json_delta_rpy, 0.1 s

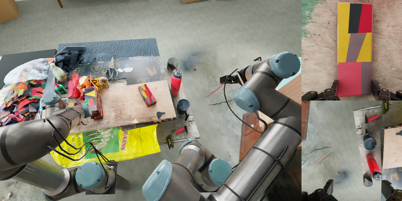R 371 -366 424, 46 0 -89, 1 100 1, 87. L 355 538 23, 0 0 -100, 15 -99 0, 62. Camera -83 24 1046, 50 -1 -86, -2 -100 0

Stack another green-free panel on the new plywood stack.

{"left": {"position": {"x": 0.1, "y": 0.4, "z": 0.0}, "grip": 0.34}}
